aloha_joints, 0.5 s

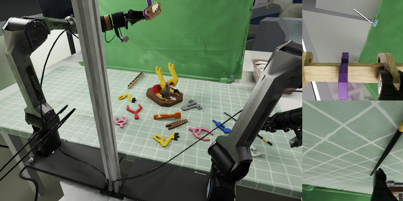R joints -56 108 -56 49 61 46, 285 -449 55, 49 47 -73, -73 69 -4, 31. L joints -8 90 -73 71 -57 93, 403 67 402, 49 -86 12, 85 45 -28, 8. Camera -390 -207 531, 81 25 -54, 29 -96 0
[-0.133, 1.569, -1.279, 1.232, -0.995, 1.619, 0.08, -0.975, 1.880, -0.982, 0.856, 1.073, 0.808, 0.31]

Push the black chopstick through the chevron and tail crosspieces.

[-0.133, 1.569, -1.279, 1.232, -0.995, 1.619, 0.00, -0.981, 1.894, -0.977, 0.865, 1.092, 0.824, 0.30]
